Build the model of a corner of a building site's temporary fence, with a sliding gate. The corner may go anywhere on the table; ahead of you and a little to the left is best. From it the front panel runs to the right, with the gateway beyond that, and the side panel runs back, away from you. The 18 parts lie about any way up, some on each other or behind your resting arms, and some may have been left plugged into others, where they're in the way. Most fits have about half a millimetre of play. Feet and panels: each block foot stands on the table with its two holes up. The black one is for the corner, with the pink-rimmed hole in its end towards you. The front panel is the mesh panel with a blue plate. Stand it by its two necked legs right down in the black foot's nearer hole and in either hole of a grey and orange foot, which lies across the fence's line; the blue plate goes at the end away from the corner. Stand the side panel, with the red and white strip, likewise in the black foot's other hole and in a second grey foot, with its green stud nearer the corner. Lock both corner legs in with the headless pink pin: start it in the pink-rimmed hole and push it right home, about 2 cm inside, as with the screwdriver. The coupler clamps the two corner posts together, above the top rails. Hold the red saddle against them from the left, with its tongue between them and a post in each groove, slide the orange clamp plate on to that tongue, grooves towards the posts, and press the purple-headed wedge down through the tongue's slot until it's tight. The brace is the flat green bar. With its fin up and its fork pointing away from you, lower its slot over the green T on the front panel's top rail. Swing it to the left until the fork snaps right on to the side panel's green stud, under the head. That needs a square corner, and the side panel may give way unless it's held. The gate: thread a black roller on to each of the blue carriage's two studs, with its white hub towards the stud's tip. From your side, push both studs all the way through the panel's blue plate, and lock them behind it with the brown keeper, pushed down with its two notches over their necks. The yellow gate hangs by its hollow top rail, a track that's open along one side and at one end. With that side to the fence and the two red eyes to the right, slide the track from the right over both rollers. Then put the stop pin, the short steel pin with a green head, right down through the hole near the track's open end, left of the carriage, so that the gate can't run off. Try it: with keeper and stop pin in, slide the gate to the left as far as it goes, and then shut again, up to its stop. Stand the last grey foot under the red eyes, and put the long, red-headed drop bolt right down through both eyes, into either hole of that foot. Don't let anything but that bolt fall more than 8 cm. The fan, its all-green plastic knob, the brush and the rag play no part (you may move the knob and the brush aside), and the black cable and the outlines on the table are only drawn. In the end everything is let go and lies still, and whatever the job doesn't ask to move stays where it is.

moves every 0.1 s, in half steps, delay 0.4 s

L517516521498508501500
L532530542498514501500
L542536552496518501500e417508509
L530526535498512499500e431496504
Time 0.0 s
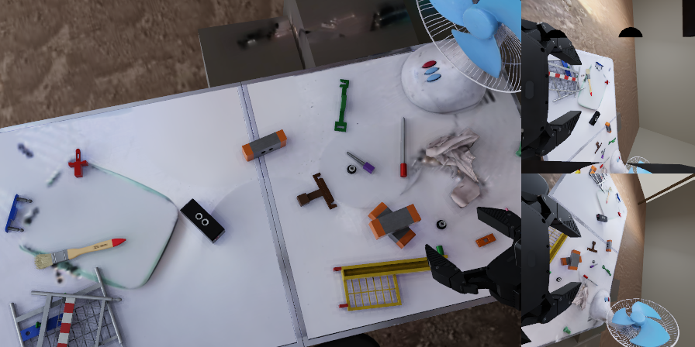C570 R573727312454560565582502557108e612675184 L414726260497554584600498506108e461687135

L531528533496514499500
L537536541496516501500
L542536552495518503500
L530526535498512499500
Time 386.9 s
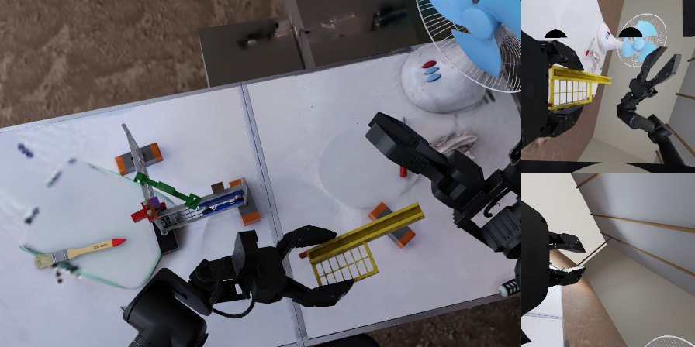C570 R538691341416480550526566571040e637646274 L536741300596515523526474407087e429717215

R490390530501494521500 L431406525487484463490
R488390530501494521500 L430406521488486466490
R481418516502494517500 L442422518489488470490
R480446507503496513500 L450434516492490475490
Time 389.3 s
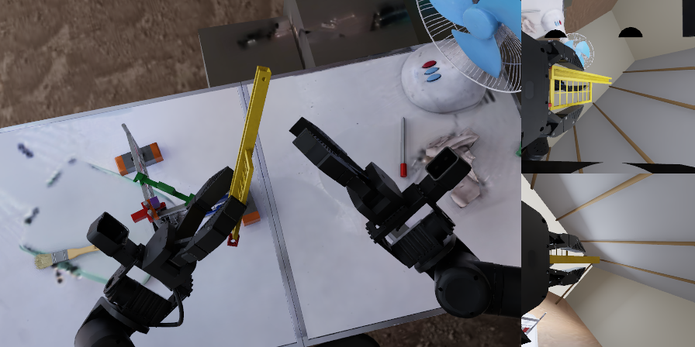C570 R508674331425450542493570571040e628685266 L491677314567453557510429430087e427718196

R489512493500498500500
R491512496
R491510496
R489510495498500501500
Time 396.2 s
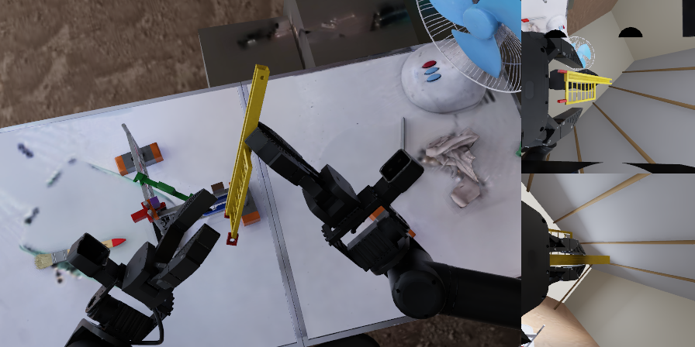C570 R493672330426447541491569572026e616699266 L483683308568454557511429430097e422714188

R523542506528514474490 L484526490502506525500
R525540507528514474490 L482528491501506527500
R525540507528514474490 L482530491501508529500
R525540507529514475490e512494487 L480532490500508531500
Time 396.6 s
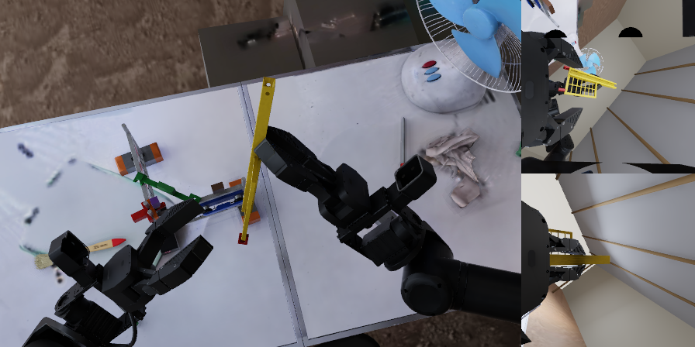C570 R497678329421452537508553585026e619695266 L480689305579469553521433429097e413707188

R525540507529514475490e510496484 L478534490501508533500
R528540510527516476490 L479536486501508535500
R527538507527516476490 L477536486501508535500
R527540507528514474490 L477534484501510535500e476468506
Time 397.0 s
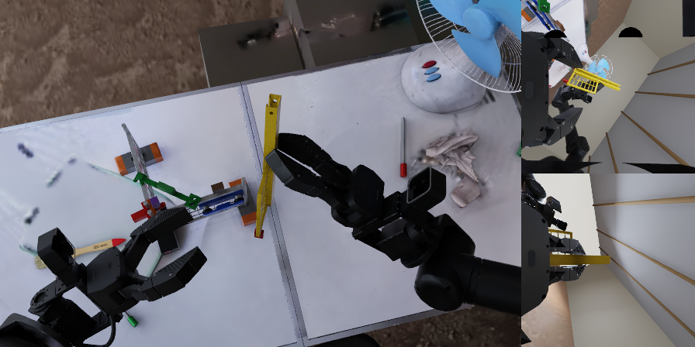C570 R501685329416458535523530592026e622692266 L477695302586485548530439427097e405701189

R527538507528514474490 L477536486501510535500e478470506
R527538507529514475490 L478532488503510536500
R527538507529514477490 L479532486501510533500
R527538509527514476490 L483530485502508532500
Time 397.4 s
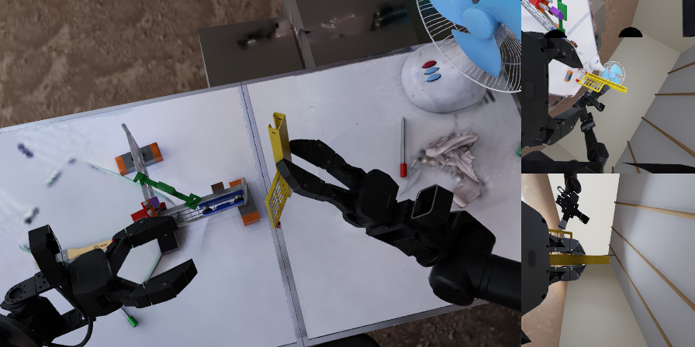C570 R505692329413466535535505593026e624691264 L473703299590507542539448424097e398693189

R525538509527514476490 L483530487501508529500
R523538508527514476490e508496484 L485526488501508527500
R521540508525514478490e507500481 L484524490502506525500
R520542511525514478490 L487526488502506525500
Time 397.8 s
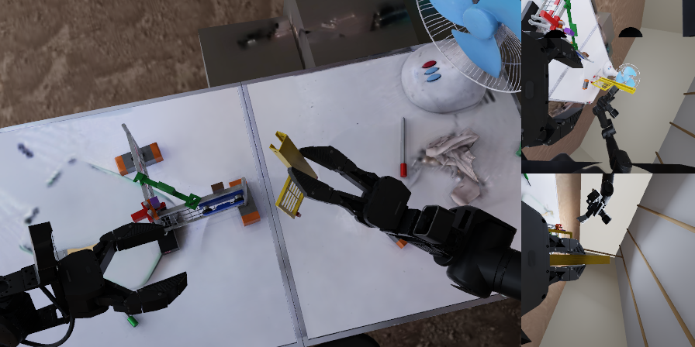C570 R510699329411473536542479588026e627689263 L468710296589528536546459421097e394686191

R518546511527514476490 L484526490500506525500
R515540512524512481490 L481530487501508529500
R510534511516510486490 L479536486501510535500
R508530510516510486490 L488520491500506523500
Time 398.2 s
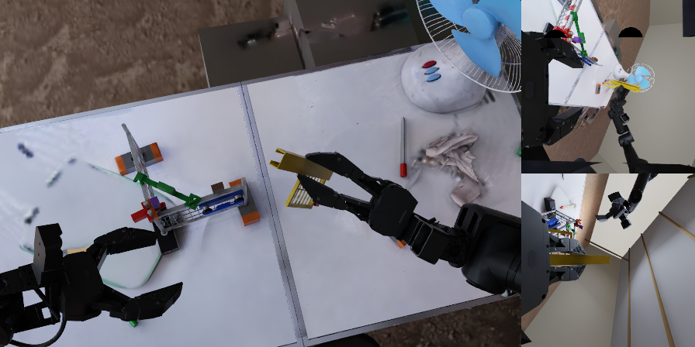C570 R513706330410481539544455578026e628687261 L465716293583545532548469418097e391681192

R508530508516510486490 L499502498500502506500
R504528507516508488490
R502530507513508489490
R503530511513510489490
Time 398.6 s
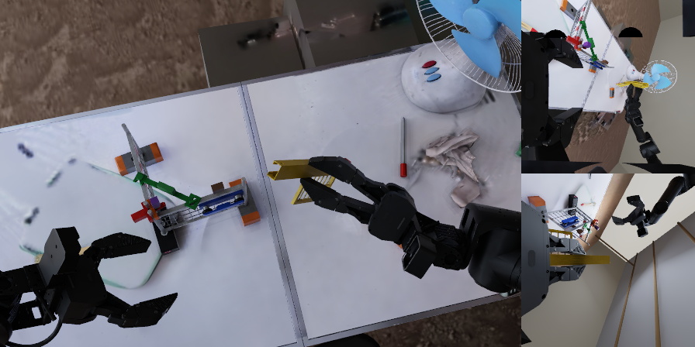C570 R515714331411486543541437566026e629688260 L461723291574561528549479416097e389678193

R503530511514510487490
R501544513521510483490
R501554513527512478490e481532478
R500560516529514477490e478536475
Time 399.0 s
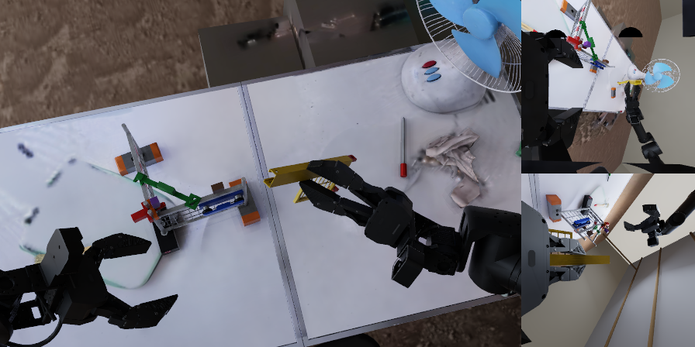C570 R515719332412489546538426556026e628689258 L461723291573562528549480415097e389677193

R502558517528516479490
R502560517528516479490
R498560514528514479490
R499556512524514479490
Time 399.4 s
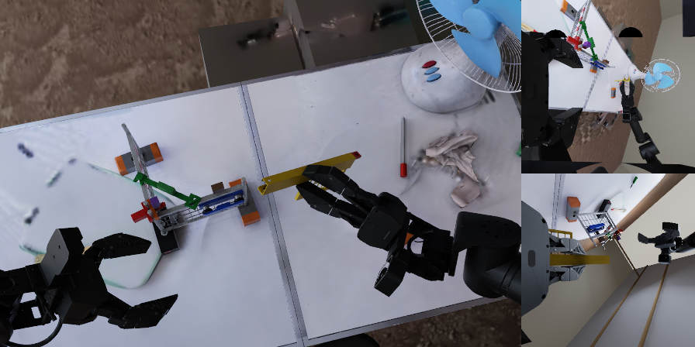C570 R514729333414493550530413540026e625693256 L461723291573562528549480415097e389677193

R499546512521512483490
R500536508518508486490
R500522506508506492490
R500518506508506494490
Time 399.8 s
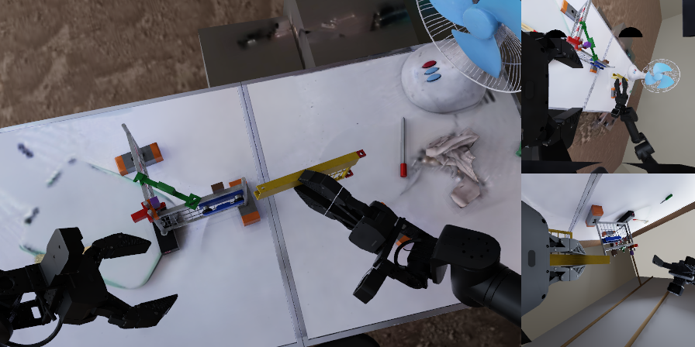C570 R514741336418496557517403518026e621699252 L461723291573562528549480415097e389677193

R501518504510504494490
R501520504508504494490
R502516507506504493490
R501514504505504495490
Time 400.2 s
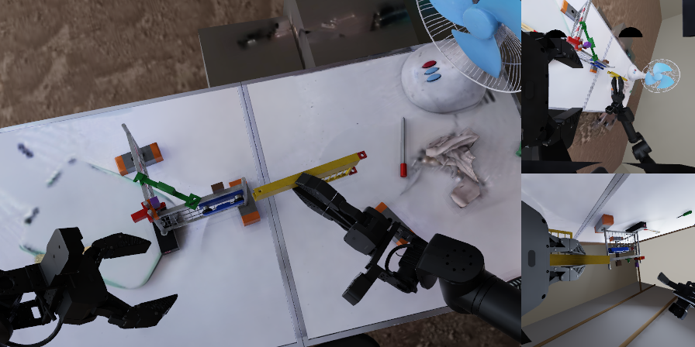C570 R514747337421497561509401506026e618702251 L461723291573562528549480415097e389677193

R501514504505504495490
R501514504505504495490
R501512504505504495490
R501510502
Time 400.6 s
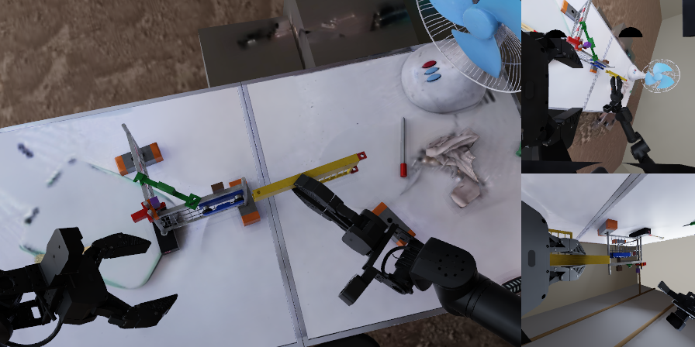C570 R513750338422497562505400501026e616704250 L461723291573562528549480415097e389677193

R502504501
hold
hold
hold
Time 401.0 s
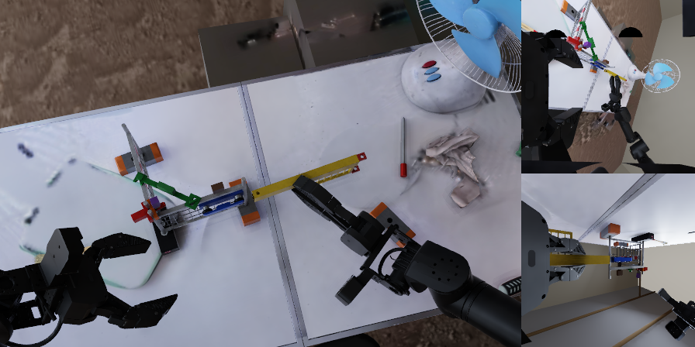C570 R513752338423497563501400497026e614705250 L461723291573562528549480415097e389677193

R496500501
R488500497
R483498495
R483496495
R485496496
R486498496
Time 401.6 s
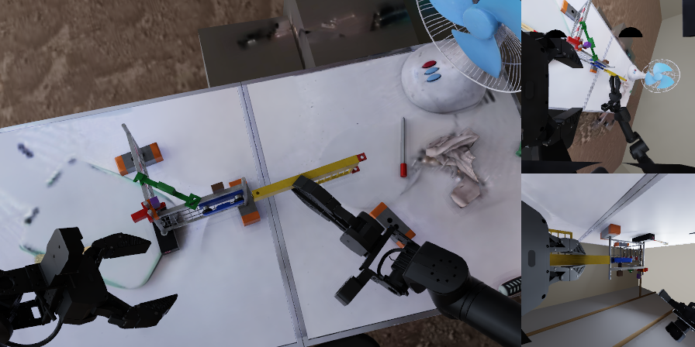C570 R513753338423497564501400497026e614706249 L461723291573562528549480415097e389677193

R486498496
R488498497
R487498494
R486500496
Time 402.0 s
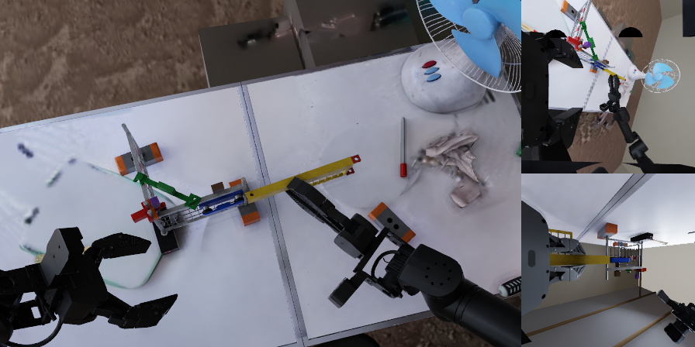C570 R510752337423497564501400497026e613706249 L461723291573562528549480415097e389677193

R490498497
R492498498
R492500498
R492500498
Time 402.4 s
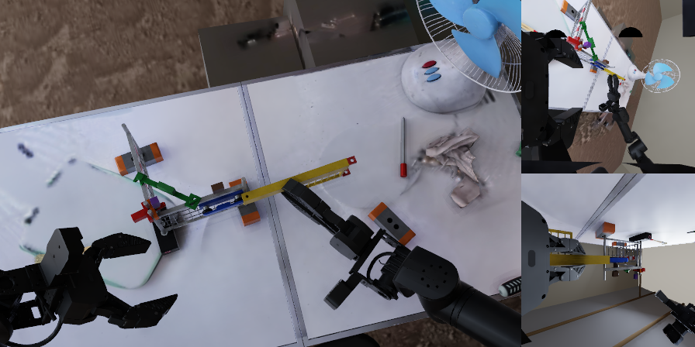C570 R508752336423497564501400497026e612707248 L461723291573562528549480415097e389677193

R492500498
R490500497
R492498498
R496498499
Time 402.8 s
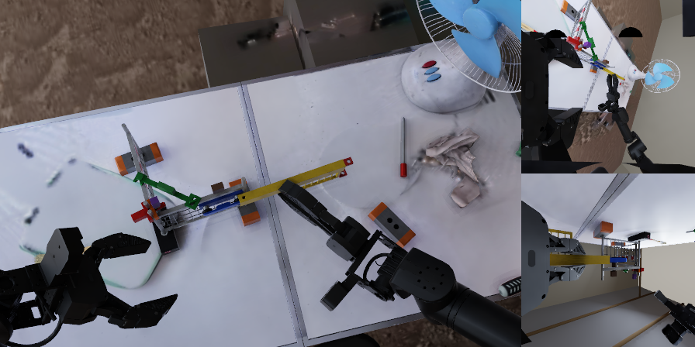C570 R506752336423497564501400497026e611708248 L461723291573562528549480415097e389677193

hold
hold
hold
hold
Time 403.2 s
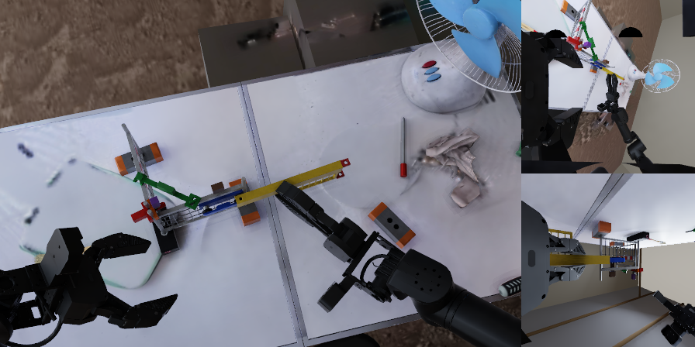C570 R505752335423497564501400497026e610708248 L461723291573562528549480415097e389677193

hold
R486500496
R473500491
R464498486
R464498486
R466498487499498502490
R466498487
R473498491
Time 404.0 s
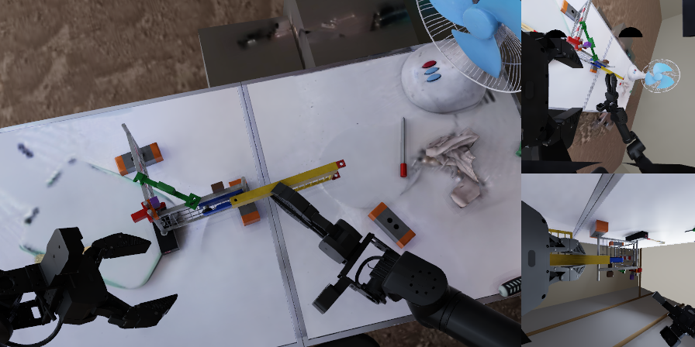C570 R502752334423497564501400497027e609709247 L461723291573562528549480415097e389677193

R481500495
R486500496
R486500496
R487500494
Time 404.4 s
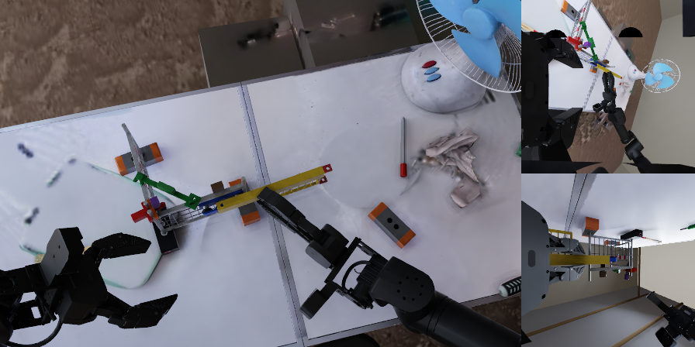C570 R496752332423497563501400497027e606711246 L461723291573562528549480415097e389677193

R485500496
R485500496
R485500496
R479500492
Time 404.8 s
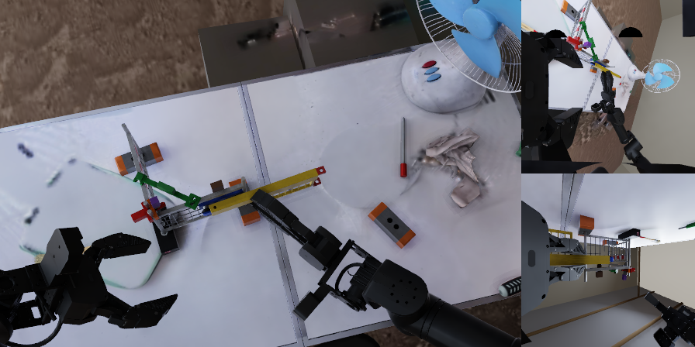C570 R493752331423497563502400497027e604712246 L461723291573562528549480415097e389677193

R470500488
R466500487
R466500487
R479500492
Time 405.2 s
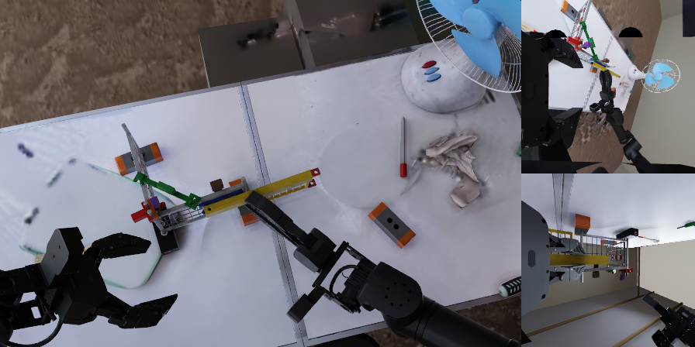C570 R490752330423497563501400497027e602713246 L461723291573562528549480415097e389677193

R481500493
R479500494
R477500492
R486500496
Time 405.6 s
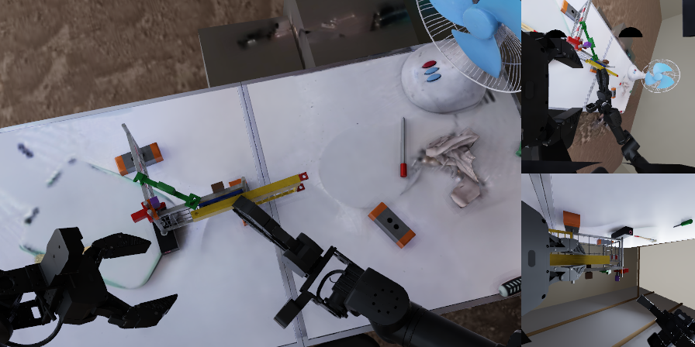C570 R484752328423497563502400497027e598715245 L461723291573562528549480415097e389677193

R488500497
R488500497
R487500494
R488500497
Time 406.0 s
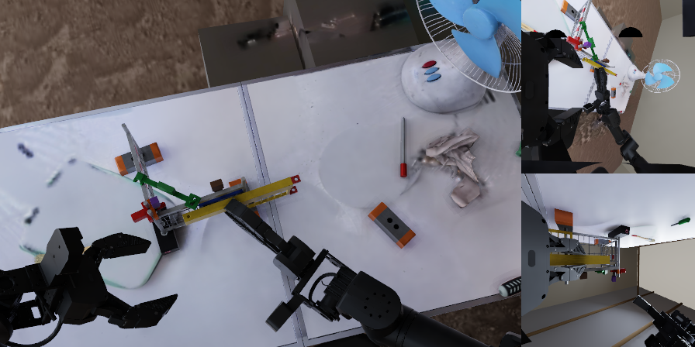C570 R481752326423497563502400497027e596716244 L461723291573562528549480415097e389677193

R488500497
R488500497
R492500498
R496500499
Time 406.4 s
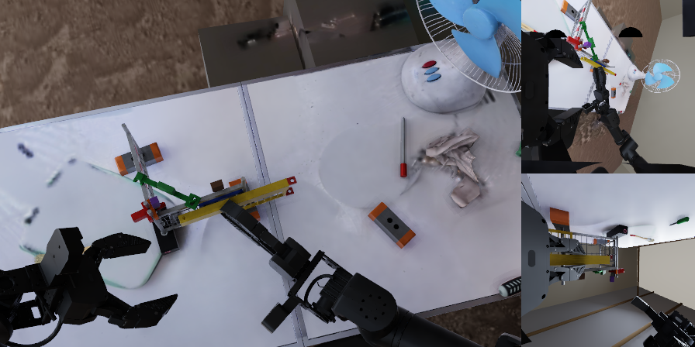C570 R479752326423497563502400497027e595716244 L461723291573562528549480415097e389677193

hold
hold
hold
hold
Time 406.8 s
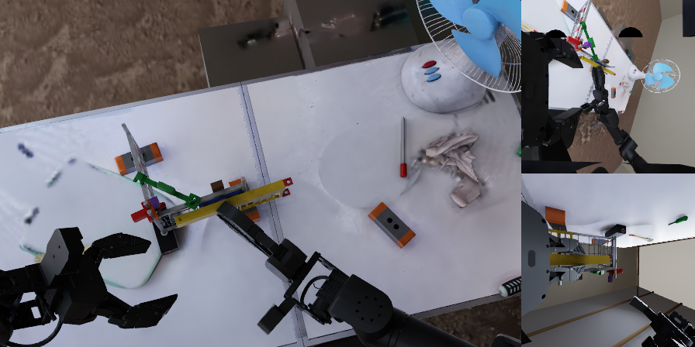C570 R477752325423497563502400497027e594717244 L461723291573562528549480415097e389677193

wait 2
L491518494504514507460
L481534487506528516460
L483534487505526514460
L486526490505522512460
L488526491505520512471
L488524491504520509480
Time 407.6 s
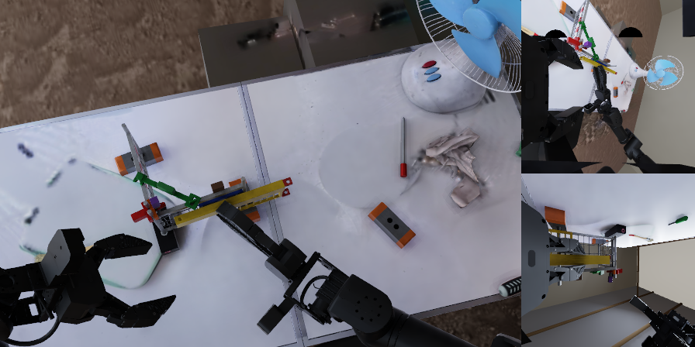C570 R477752325423497563502400497027e594717244 L460725290572565524544484412085e389678194

L485530488505524512491
L478536488506528516500
L479538486506530516500
L481536487506530516500
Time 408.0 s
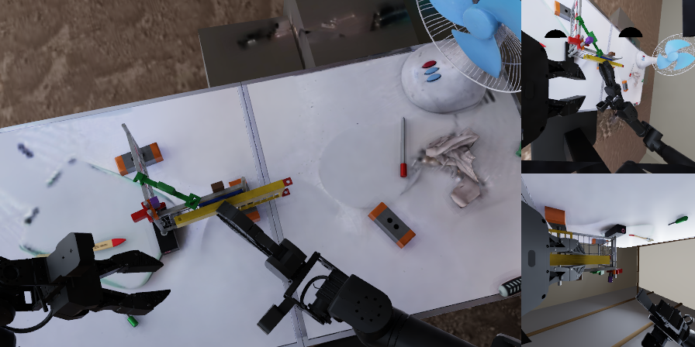C570 R477752325423497563502400497027e594717244 L456731287569571515530491405039e390679197

L479538486508530519500
L479540486508532519500
L477542484506532518500
L477542486506532518500
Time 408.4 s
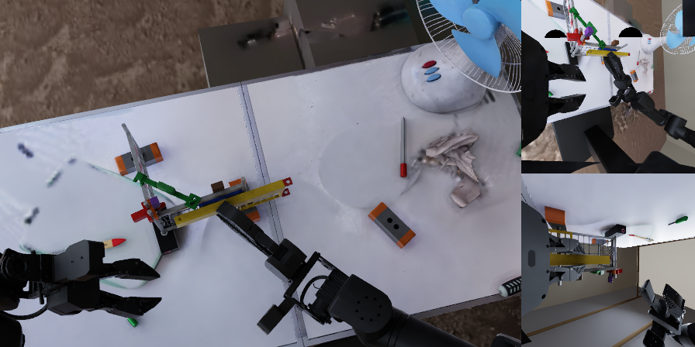C570 R477752325423497563502400497027e594717244 L452738285562578505511498401033e391681200

L477540486508534519500
L477540486508534519500
L477540486506530516500
L479538486506530516500
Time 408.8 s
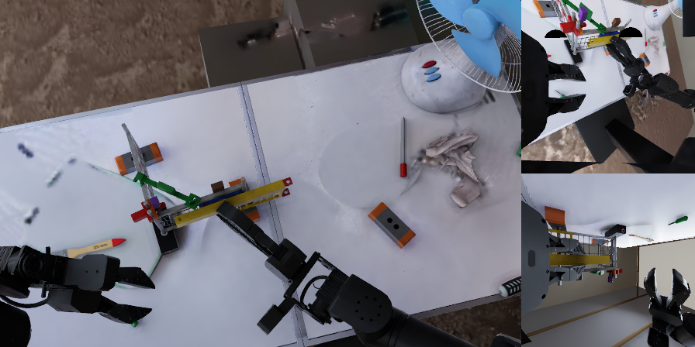C570 R477752325423497563502400497027e594717244 L447747282551586496488503401033e392684204

L477538486506530518500
L479536486506530516500
L481532487505526514500
L485528488505522514500
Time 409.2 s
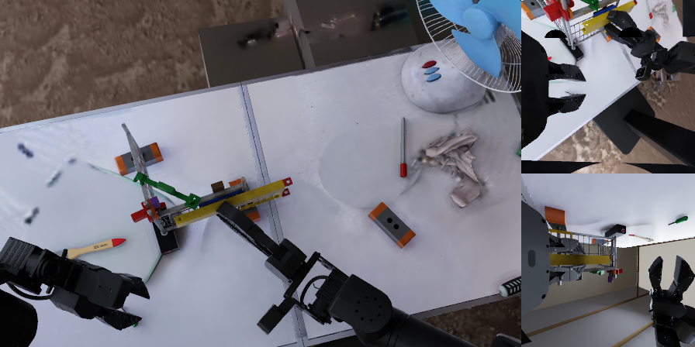C570 R477752325423497563502400497027e594717244 L442755279538592491465505407033e393685207

L486524490505520512500
L488522491504520509500
L493514494502512507500
L495512495501510504500
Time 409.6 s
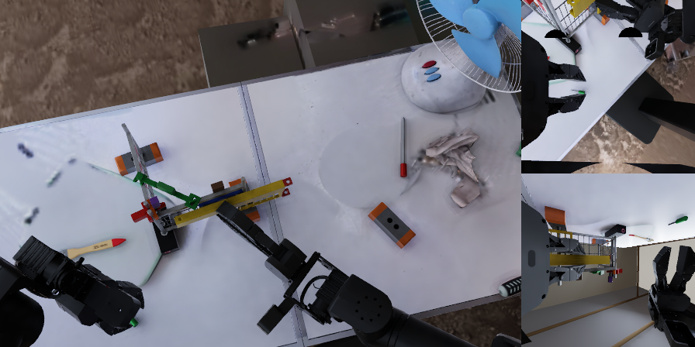C570 R477752325423497563502400497027e594717244 L438762277524596489447504416033e394687209

L493512494503510505500
L493512496502510507500
L493510494501510504500
L497510495501510504500
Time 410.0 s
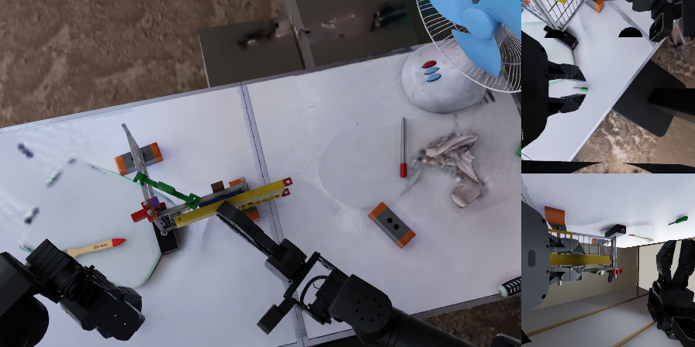C570 R477752325423497563502400497027e594717244 L436766275517598489437503422033e394687210

L495510497501508504500
L497510495501508504500e495490505
L495508497501506502500e495488505
L495502497
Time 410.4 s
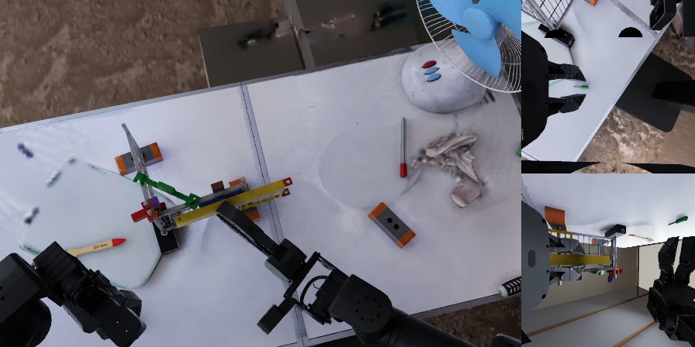C570 R477752325423497563502400497027e594717244 L434768275513599490432501427033e395687211

hold
hold
hold
L502514501
